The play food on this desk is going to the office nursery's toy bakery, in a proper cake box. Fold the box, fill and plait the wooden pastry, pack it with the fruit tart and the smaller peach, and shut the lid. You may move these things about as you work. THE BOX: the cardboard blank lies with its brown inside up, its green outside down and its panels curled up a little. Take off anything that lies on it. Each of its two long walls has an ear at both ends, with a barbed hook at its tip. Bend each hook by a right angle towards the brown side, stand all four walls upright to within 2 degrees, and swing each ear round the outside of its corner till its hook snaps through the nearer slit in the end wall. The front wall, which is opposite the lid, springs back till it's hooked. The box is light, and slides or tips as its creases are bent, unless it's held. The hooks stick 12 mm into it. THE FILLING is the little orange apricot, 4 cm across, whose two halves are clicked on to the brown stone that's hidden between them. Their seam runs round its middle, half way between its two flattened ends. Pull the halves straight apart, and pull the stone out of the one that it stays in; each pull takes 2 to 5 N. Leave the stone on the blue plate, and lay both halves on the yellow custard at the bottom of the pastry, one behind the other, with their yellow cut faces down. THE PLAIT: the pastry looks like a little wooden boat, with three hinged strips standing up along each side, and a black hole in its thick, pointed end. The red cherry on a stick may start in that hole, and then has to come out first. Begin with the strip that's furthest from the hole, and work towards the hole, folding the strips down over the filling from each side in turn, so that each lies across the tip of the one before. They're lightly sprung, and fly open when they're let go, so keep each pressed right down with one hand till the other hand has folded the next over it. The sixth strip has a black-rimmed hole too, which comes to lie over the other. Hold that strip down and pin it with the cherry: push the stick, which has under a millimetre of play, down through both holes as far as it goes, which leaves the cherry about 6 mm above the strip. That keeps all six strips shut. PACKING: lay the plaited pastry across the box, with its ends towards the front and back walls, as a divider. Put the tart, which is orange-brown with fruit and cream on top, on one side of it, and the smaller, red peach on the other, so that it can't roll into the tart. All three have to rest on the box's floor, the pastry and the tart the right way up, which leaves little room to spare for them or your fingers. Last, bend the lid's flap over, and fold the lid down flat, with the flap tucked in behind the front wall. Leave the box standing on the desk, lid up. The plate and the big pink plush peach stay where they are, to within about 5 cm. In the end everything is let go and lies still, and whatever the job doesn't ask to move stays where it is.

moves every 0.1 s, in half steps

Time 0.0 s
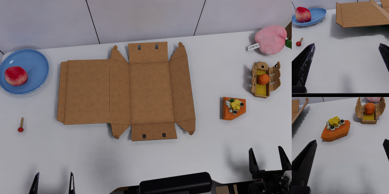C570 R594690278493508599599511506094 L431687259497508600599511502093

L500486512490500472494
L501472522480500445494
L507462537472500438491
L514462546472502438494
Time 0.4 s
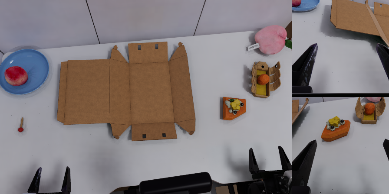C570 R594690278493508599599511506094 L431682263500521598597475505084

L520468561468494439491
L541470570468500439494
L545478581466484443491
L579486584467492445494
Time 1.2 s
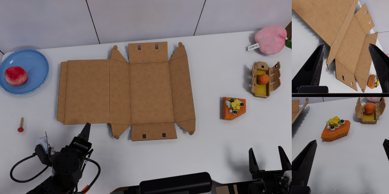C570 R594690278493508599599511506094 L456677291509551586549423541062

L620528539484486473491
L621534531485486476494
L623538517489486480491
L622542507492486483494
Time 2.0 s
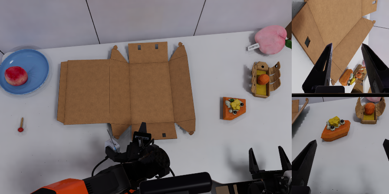C570 R594690278493508599599511506094 L500691293508556583511417555041

L609558459502492484491
L606560452503492482494
L581552455502496486493
L560540462503498492500
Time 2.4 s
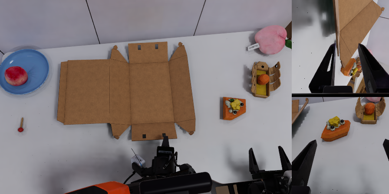C570 R594690278493508599599511506094 L517701285510553584499415553031

L529520480
L513508494
hold
hold
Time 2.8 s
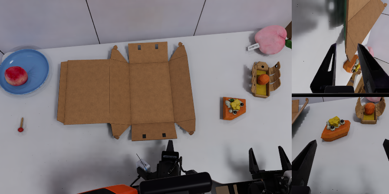C570 R594690278493508599599511506094 L520703283511552585498415553030

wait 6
L502508512498504498500
L505516525499506496500
L497518522
L496518518
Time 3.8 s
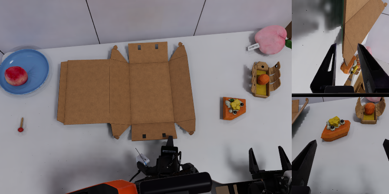C570 R594690278493508599599511506094 L521704287514552584496415553030

L500518516
L500518516499498504500
L498516514
L502514512
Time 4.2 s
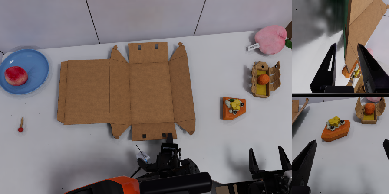C570 R594690278493508599599511506094 L521707290512552584496415553030

L502512512500498502500
L502512512
L503510510
L501506506500500502470
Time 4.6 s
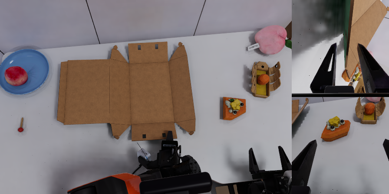C570 R594690278493508599599511506094 L521708292511552585496415553023

L502502500500500502470
L502502498500502502484
hold
hold
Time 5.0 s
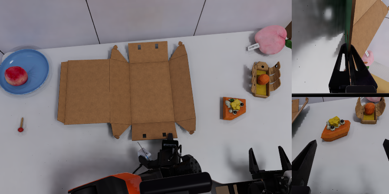C570 R594690278493508599599511506094 L521708292511552585496415553003

hold
hold
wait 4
L479496461488514500498
L460490424478528501498
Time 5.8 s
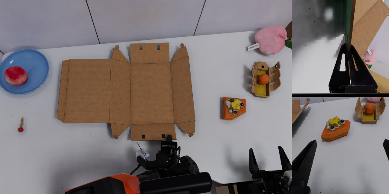C570 R594690278493508599599511506094 L519708288515556582500417556003

L446484408471538502498
L446486414471538502498
L443486429473536504498
L444486438473536506498
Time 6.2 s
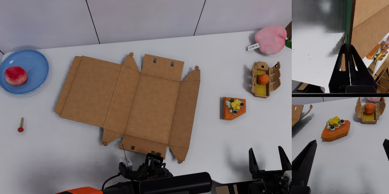C570 R594690278493508599599511506094 L510706273533570563519430569003

L444488452475536507498
L445488462475534509498
L445490472474532511498
L448490481476534513498
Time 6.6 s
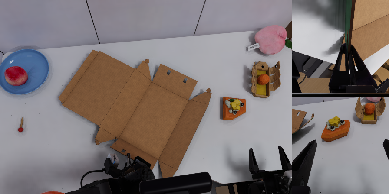C570 R594690278493508599599511506094 L500704265541582540543444571003

L451490491478532513498
L452490497478532515498
L455492506477532517498
L458492512479530519498
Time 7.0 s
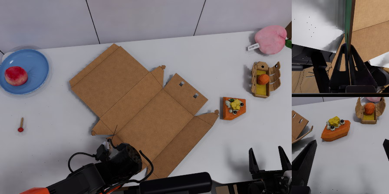C570 R594690278493508599599511506094 L492703264539591517566460564003

L463496519479530521498
L465498521481530524498
L466500526482530526498
L468500528482532526498
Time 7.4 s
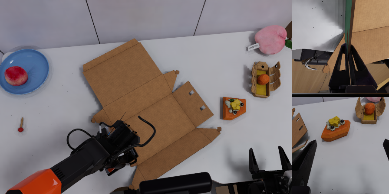C570 R594690278493508599599511506094 L485701269527596499585477548003

L473502531484532526498
L475502533486532528498
L477502535488532529498
L481502538488532529498
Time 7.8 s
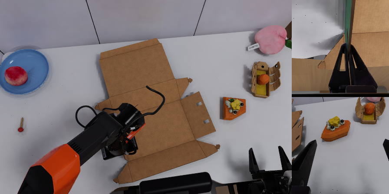C570 R594690278493508599599511506094 L481701275508599487596496527003

L484504540492532529498
L486504538494534529498
L493504523495520520498
L499502508497506508498
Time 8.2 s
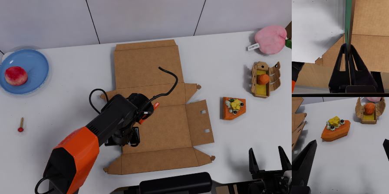C570 R594690278493508599599511506094 L479702281491598484599511510003

hold
hold
hold
R479510517478484501490
R457520532453468502490
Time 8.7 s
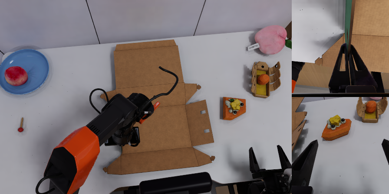C570 R593691279490514599599513508088 L479702281490598484599511510003

R445528535443462506484
R446524527455466502489
R459518516472472498494
R441518506468476498500
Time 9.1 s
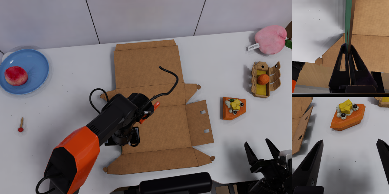C570 R587694283477535591596520517075 L479702281490598484599511510003

R447516505472480498500
R475516509479492493500
R497518510485496494500
R511510510492502497500
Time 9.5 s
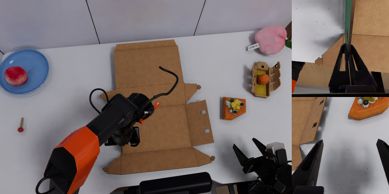C570 R579696283467547582594521526075 L479702281490598484599511510003

R520504513498510500500
R521502511500512500500
R519502507498512500500
R508500503
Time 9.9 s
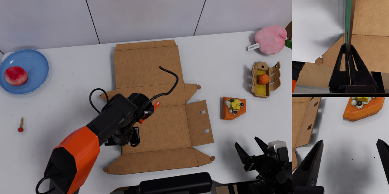C570 R582696284471547583595521522075 L479702281490598484599511510003

R504502501
hold
hold
hold
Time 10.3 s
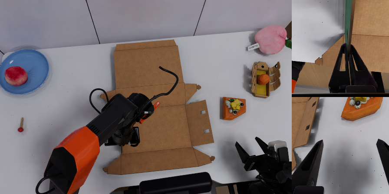C570 R582697284472547583596520521075 L479702281490598484599511510003

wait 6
R481508518477486509490
R461514533453472516490
R472522555436482521484
R464530557429478528489
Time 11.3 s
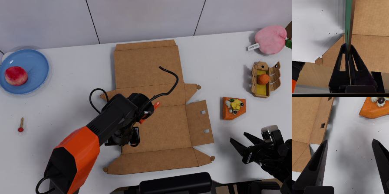C570 R574697288452561564588536531059 L479702281490598484599511510003

R454534554428478538484
R452534556427480544489
R452534554431484549484
R454534552434488553489
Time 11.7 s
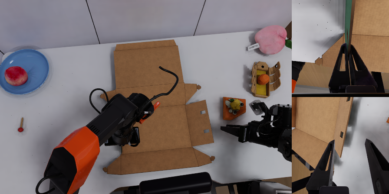C570 R564699297427561531568570522040 L479702281490598484599511510003

R466532544447496543488
R477532531459500531494
R488518516479500517500
R497510508493500505500
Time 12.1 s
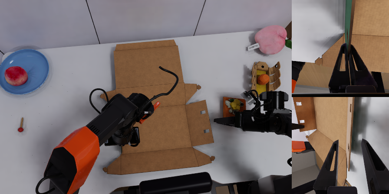C570 R560703302416551517553585505031 L479702281490598484599511510003

R502504502
hold
hold
R486506500502502498500
R474514498503504496500
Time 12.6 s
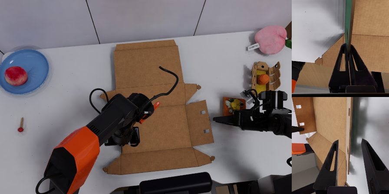C570 R559704303417552519553584504031 L479702281490598484599511510003

R475512490
R479510491
R480510499
R480512499
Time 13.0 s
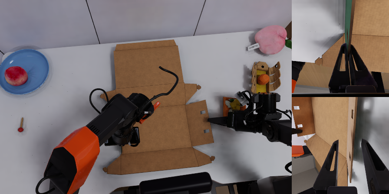C570 R555705303417552520554584505031 L479702281490598484599511510003

R484512498
R486514498
R486512500
R486512498
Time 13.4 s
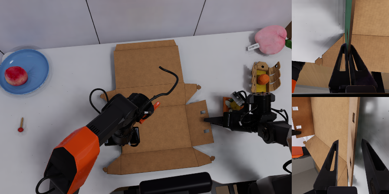C570 R552707303417552520554584505031 L479702281490598484599511510003

R488510498
R494508497498500500469
R498504498498500500469
R500504498498500500482
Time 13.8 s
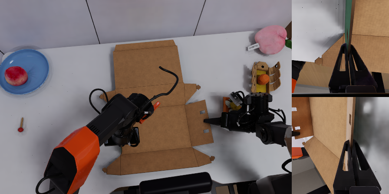C570 R551708303417553519554584505003 L479702280490598483599512510003

hold
hold
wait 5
R492490499503500478499
R486480498504500456499
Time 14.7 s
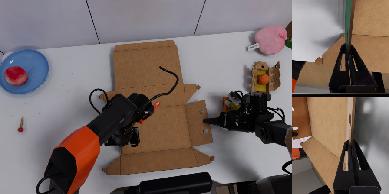C570 R550707303422559520561579505003 L479702280490598483599512510003

R480476495506498446499
R478476495506500446499
R475480494506498446499
R473482494506498446499
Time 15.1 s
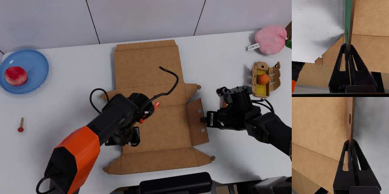C570 R547704303449583522586551507003 L479702281490598484599511509003

R469486494503498448499
R467490493503498448499
R464494495504498446499
R464500495504498446499
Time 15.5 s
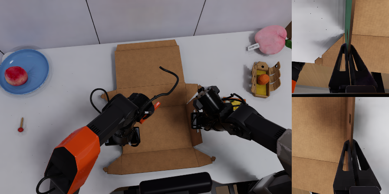C570 R542701302482595526598517508003 L479702281491598484599511509003

R464506497504498446499
R464510497502498446499
R476510499501498464499
R488514500498498484498
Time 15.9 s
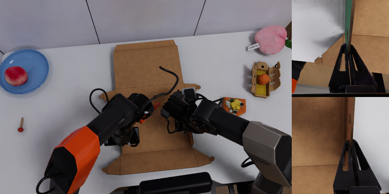C570 R537701302508596528599490509003 L479702280489598483599512509003

R500510500
R504502501 L504502503
R504502501
R504502501
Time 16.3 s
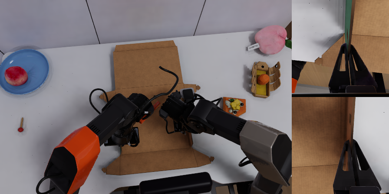C570 R537701302508596527599489510003 L479702280489598483599513509003

R504502501
hold
R502500500500502500519 L500500500500500500518
R502500500500502500519 L500500500500500500518
R500500502500500502514 L500500500500500500513
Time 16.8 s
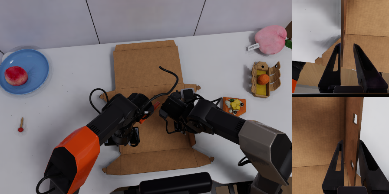C570 R537702301510596527599488508019 L479702281490598484599512509019

hold
hold
hold
hold
